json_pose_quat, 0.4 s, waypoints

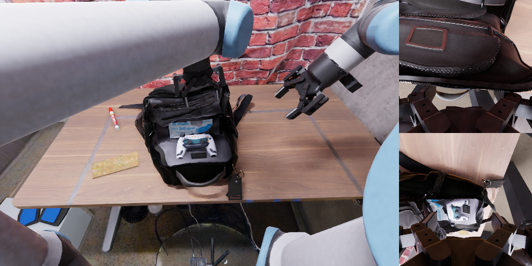R 439 -207 302, 5 52 -85, -100 -4 -9, 82. L 479 30 300, -8 -13 -99, 15 -98 11, 85. Camera 12 50 644, 69 -1 -72, -4 -100 -2
{"right": {"position": [0.439, -0.207, 0.302], "rotation": [0.216, -0.702, 0.659, 0.165], "gripper": 0.082}, "left": {"position": [0.479, 0.030, 0.300], "rotation": [0.060, 0.995, 0.071, -0.045], "gripper": 0.085}}

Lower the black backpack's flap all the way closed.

{"left": {"position": [0.456, 0.027, 0.285], "rotation": [0.060, 0.996, 0.065, 0.011]}}
